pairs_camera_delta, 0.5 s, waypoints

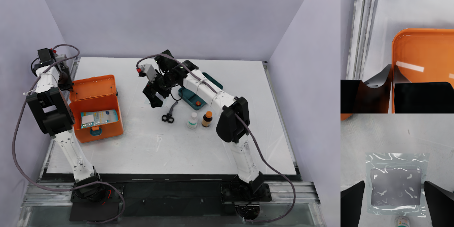R -64 -72 958, -62 28 73, 31 -77 56, 82. L -487 -124 1050, -10 2 99, 96 -25 10, 2. Camera 940, 3 -52 -85

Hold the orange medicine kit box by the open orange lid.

R: position x=+5 y=-17 z=-11 rotation rx=+2.8 ry=-0.8 rz=+2.3 grip=-14 | L: position x=+82 y=-12 z=-8 rotation rx=+4.2 ry=+3.7 rz=+8.5 grip=-2
